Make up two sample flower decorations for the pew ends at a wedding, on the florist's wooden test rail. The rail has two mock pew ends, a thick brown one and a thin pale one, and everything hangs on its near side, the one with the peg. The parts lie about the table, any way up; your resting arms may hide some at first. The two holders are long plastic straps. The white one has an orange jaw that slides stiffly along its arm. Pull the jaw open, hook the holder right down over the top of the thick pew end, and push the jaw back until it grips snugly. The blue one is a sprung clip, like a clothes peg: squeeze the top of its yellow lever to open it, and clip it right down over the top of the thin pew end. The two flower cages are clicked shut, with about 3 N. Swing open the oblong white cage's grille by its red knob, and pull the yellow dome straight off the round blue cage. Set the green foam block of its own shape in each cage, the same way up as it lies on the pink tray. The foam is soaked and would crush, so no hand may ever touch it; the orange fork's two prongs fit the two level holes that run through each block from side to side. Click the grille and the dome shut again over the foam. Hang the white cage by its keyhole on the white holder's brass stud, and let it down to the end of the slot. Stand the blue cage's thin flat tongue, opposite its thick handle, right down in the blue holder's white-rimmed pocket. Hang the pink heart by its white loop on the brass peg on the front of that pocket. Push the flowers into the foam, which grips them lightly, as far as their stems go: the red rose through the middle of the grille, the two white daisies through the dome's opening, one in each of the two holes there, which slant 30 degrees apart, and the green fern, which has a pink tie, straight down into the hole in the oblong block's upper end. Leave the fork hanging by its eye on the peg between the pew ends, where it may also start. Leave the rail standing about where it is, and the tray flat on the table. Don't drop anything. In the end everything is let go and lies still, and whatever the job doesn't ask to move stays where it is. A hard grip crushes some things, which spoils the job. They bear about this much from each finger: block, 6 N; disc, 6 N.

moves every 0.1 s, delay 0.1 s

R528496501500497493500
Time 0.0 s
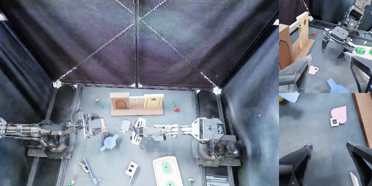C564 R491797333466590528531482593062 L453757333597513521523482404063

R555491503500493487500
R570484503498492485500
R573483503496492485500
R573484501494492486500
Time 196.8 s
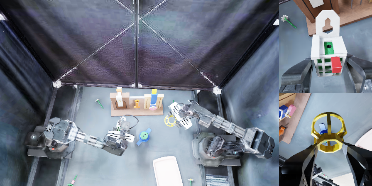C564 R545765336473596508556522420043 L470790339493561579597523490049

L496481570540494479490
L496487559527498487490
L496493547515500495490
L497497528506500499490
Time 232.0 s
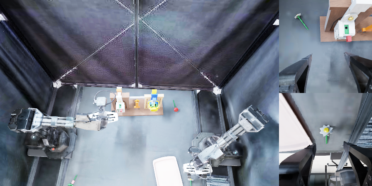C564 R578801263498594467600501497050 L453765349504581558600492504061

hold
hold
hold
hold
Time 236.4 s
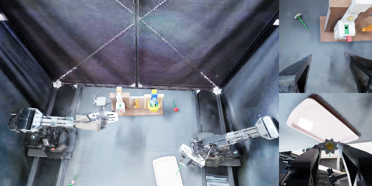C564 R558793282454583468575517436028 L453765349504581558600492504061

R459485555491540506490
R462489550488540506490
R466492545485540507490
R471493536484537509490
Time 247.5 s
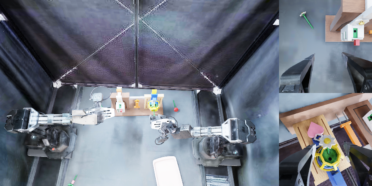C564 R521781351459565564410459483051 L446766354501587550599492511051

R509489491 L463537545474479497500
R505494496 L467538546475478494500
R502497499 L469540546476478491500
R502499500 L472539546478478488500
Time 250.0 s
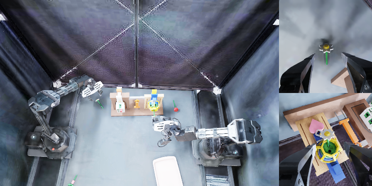C564 R524778348458564564411459483051 L425808392505600496580499560050

L503514498
L502512498
L502510497
L501510497
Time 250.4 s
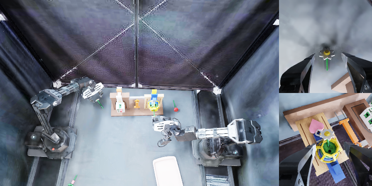C564 R524778348458564564411459483051 L425812392505600496579499561050

L502509497
L501510497
L502507498
L502504498
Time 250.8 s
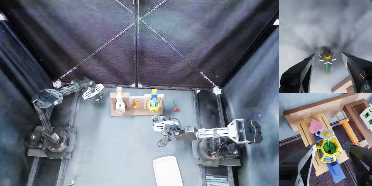C564 R524778348458564564411459483051 L425815391505600496579498561050

L501502498
L502501498
L502501498
L502501498
L501501498
L501501498
L502500498
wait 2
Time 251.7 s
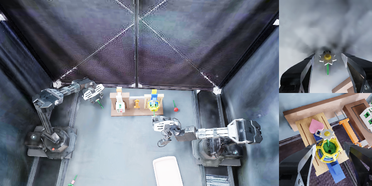C564 R524778348458564564411459483051 L426816391505600496580499561050

hold
hold
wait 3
L500500501500500500460
L500501500500500500460
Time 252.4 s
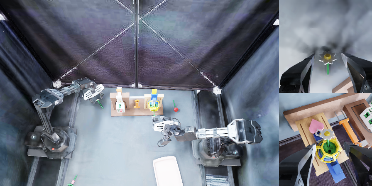C564 R524778348458564564411459483051 L426816391505600496580499560043

L499501500500500501464
L499500500500500500472
L500500500500500500472
L500500500500500500472
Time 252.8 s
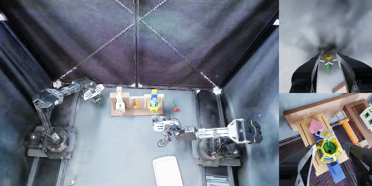C564 R524778348458564564411459483051 L426816391505600496580499560029

R519482509501504507500 L502470500503502499490
R538464519502507514500 L503441499505504498490
R551453525502511519500 L502426486510513495490
R555453526503512521500 L501428473513520493490
R556455524504513521500 L505437463517531492490
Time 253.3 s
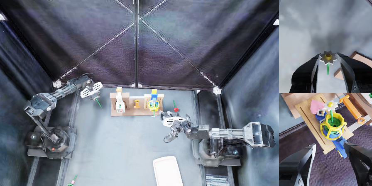C564 R537764353453554570418443489051 L426799387508600501585493552029

R554455523504514521500 L510445460519538492490
R554456523505516520500 L519458466518541494490
R554456523506517520500 L523468473516540496490
R534475515504511512500 L530477478515542499490
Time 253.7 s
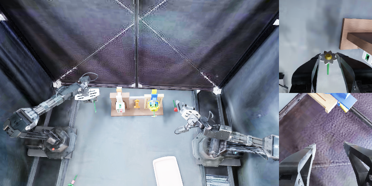C564 R557746361454535581436424497051 L429781374521597514597478506029

R515491507501505505500 L536478481516545500490
R500502501 L541482482516547500490
R498505501 L543482483516548500490
R497505501 L544481484517547500490
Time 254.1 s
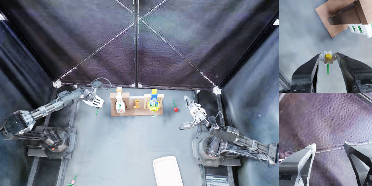C564 R564740363457529586442418498051 L440776366529594516584483448029

R498505501 L544482483517546500490
R498505501 L545483482517545500490
R498503501 L545482482517544500490
L545482482518543499490
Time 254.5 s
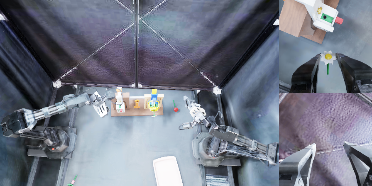C564 R564741363457530585442419499051 L454772358537592515540499408029

L545482482518543499490
L545481482518541499490
L545481481518541498490
L545481481519540498490
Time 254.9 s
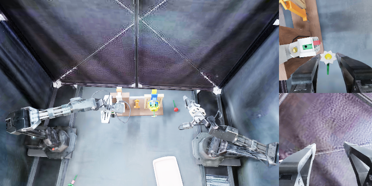C564 R563741363457530585441419499051 L468767350544589512485520403029

L546481480519539497490
L546483481519536497490
L546484482518534497490
L547487485517531497490
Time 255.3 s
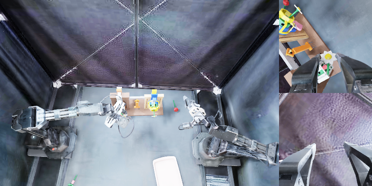C564 R563741363457530585441419499051 L482764342549587508443540428029

L549490486516529497490
L559497488516527497490
L567504490516526497490
L572512494514522497490
